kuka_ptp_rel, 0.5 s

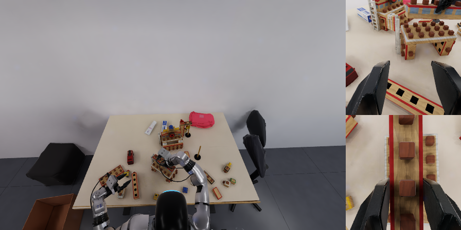R joints -101 -26 45 27 83 84 -1, 330 56 153, 25 51 -83, 83 -55 -8, 31. L joints 8 53 45 -7 -42 27 -71, 228 264 160, 69 -68 -24, -70 -72 2, 45. Camera -61 -8 1004, 70 1 -72, 2 -100 1

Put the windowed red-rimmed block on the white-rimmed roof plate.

R: PTP_REL {A1 -1.19, A2 0.93, A3 8.46, A4 1.28, A5 1.13, A6 -4.04, A7 1.74}
R: GRIP(0.0)
L: PTP_REL {A1 1.64, A2 0.97, A3 -0.79, A4 0.42, A5 -2.02, A6 -2.05, A7 1.24}
L: GRIP(46.2)
